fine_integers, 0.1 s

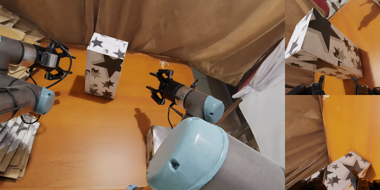R 546 -233 213, 74 44 -51, -61 11 -79, 53. L 592 88 207, 44 -65 -62, -73 14 -67, 53. Camera 0 2 855, 57 -24 -78, -7 -97 24
54634,-23262,21337,-15955,14135,-3683,5312,59194,8798,20739,-15241,23550,-13641,5321

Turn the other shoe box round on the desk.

57333,-19107,19706,-15782,14126,-3851,5296,62410,9126,19541,-14624,23323,-13942,5280
